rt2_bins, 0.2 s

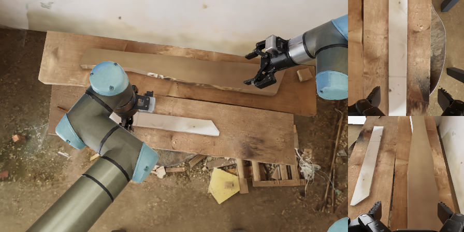R 705 -209 190, 6 57 -82, 99 -11 -1, 87. L 556 163 158, 0 -2 -100, -99 12 0, 88. Camera 336 25 973, 26 0 -97, 0 -100 0

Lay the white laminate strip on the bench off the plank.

1 128 128 128 128 128 128 0 128 128 128 128 128 128 0
